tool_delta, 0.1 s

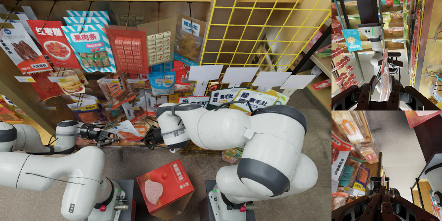R -108 971 400, -74 67 8, -10 1 -99, 1. L -240 994 428, 93 -27 -25, 25 -5 97, 36. Camera 1682, 1 86 51, 100 -1 0

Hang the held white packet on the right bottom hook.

R500500500500500500499 L505503513498501501499
